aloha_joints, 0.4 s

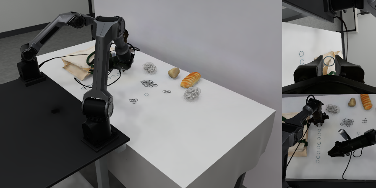R joints 28 120 -55 93 64 -46, 209 72 165, -26 89 -37, 9 41 91, 21. L joints -18 147 -116 8 64 -37, 476 185 30, 2 8 -100, -29 96 7, 21. Camera -383 -967 727, 56 64 -52, 75 -66 0
[-0.310, 2.558, -2.016, 0.141, 1.116, -0.642, 0.21, 0.483, 2.097, -0.968, 1.632, 1.115, -0.797, 0.21]

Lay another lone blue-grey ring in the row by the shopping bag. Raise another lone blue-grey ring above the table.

[-0.309, 2.567, -1.974, 0.151, 1.052, -0.650, 0.10, 0.483, 2.097, -0.968, 1.632, 1.115, -0.797, 0.17]
